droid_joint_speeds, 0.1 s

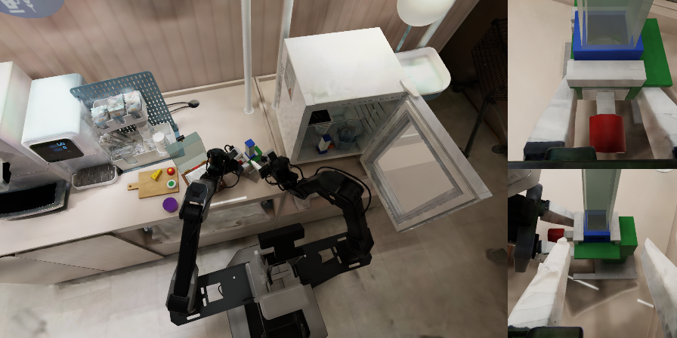R joints 35 120 -49 -48 -15 2, 444 -76 148, 85 31 -42, 34 -94 0, 56. L joints -26 150 -96 -25 -38 22, 497 -31 64, 32 -84 -44, -94 -35 -1, 48. Camera -51 93 1136, 41 -12 -90, -28 -96 0

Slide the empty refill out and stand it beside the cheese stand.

[-0.04, 0.38, -0.47, 0.08, 0.05, -0.02, 0.43, 0.00, 0.00, 0.00, 0.00, 0.00, 0.00, 0.70]
